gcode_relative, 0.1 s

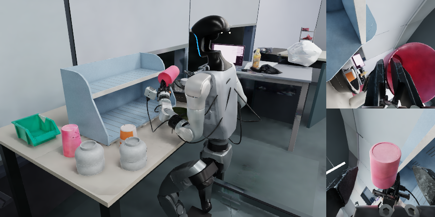R 224 -145 216, 61 56 56, 72 -9 -69, 84. L 272 -52 201, 52 -72 45, -44 22 87, 8. Camera -343 922 528, 49 -78 -37, -85 -53 0

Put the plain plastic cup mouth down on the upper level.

T1 G91 G1 X4.3 Y5.0 Z3.0
T2 G91 G1 X0.0 Y0.0 Z0.0 A0.0 B0.0 C0.0 S0.0
